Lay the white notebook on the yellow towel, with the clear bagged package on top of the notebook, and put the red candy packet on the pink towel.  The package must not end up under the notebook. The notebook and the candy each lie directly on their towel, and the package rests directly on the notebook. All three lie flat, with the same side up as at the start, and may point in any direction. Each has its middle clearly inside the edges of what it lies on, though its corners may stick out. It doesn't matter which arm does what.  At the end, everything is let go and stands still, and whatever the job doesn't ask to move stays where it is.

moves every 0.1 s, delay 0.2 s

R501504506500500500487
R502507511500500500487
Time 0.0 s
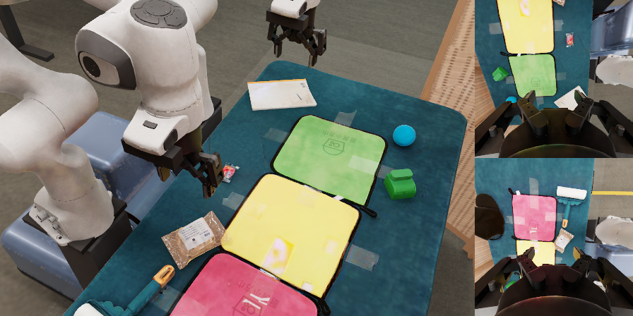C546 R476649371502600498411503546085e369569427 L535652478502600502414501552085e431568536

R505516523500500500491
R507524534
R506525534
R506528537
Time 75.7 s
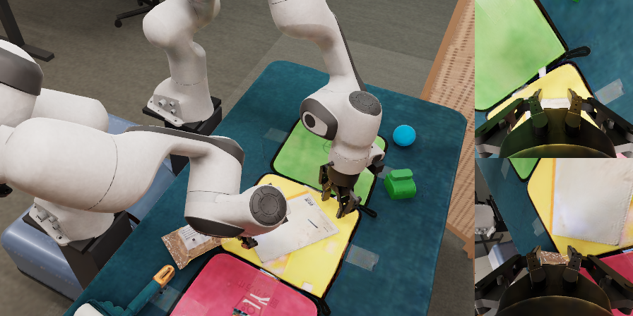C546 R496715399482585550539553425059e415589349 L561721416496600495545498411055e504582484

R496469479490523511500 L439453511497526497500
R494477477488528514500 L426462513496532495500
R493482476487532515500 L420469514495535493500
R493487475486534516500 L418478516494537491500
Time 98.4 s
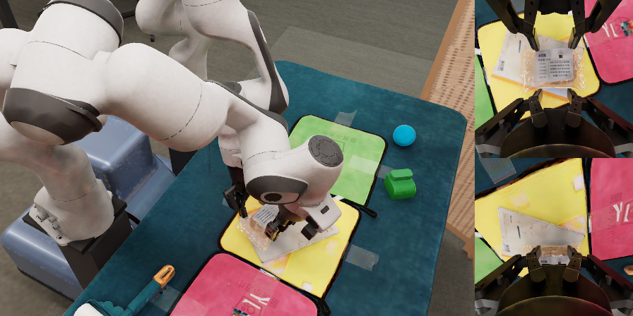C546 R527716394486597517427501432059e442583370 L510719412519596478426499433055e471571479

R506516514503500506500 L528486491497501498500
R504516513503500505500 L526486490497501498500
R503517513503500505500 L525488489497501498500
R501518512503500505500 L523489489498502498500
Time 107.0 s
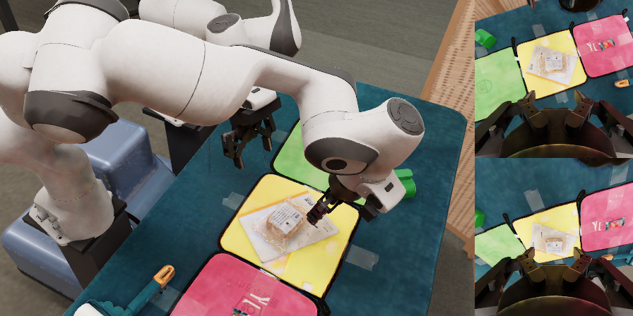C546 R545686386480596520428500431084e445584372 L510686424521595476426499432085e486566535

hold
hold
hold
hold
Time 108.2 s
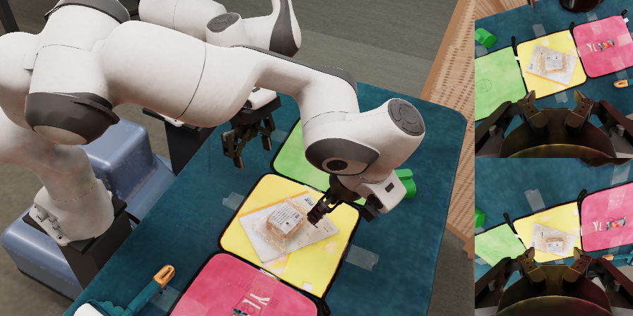C546 R546686386480596520428500431084e445584372 L510686424521595476427499432085e487566536

done
